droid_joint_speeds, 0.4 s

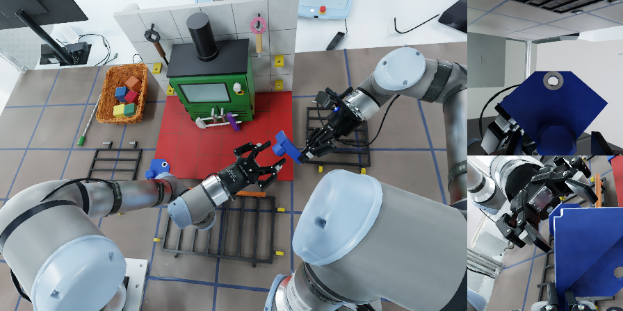R joints 69 -70 90 -50 -63 -117, 425 -263 235, -57 70 -43, 71 16 -68, 8. L joints -125 -127 -119 62 72 179, 434 -189 251, 60 -80 -7, 80 60 -6, 63. Camera 160 -198 895, 37 18 -91, 7 -98 -16

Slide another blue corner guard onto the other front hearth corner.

[0.00, 0.00, 0.00, 0.00, 0.00, 0.00, 1.00, 0.01, 0.00, 0.00, -0.01, -0.03, 0.00, 0.75]
